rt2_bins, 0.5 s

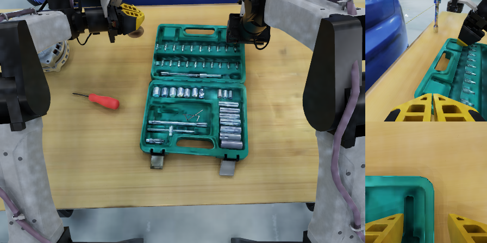R 559 -157 36, 48 -2 -88, -7 -100 -1, 40. L 573 120 99, 32 -92 -22, -94 -33 3, 0. Camera 67 2 578, 40 1 -92, 0 -100 -1

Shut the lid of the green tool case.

0 129 129 129 129 129 128 176 128 127 128 128 128 128 255
